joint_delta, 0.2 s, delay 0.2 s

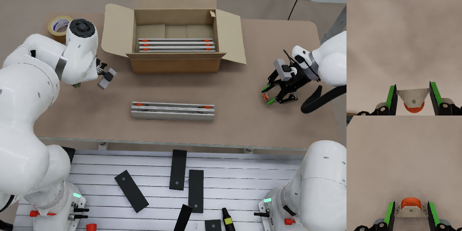R joints 75 -58 -87 -148 -26 123 -90, 375 -347 33, -18 59 -78, 96 29 0, 50. L joints 25 -25 -41 -154 4 139 96, 407 360 65, 11 30 -95, -93 37 1, 50. Camera -196 -9 1026, 43 1 -90, 4 -100 0

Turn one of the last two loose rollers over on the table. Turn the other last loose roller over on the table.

R615435420653543329368459 L448378429381563550419460
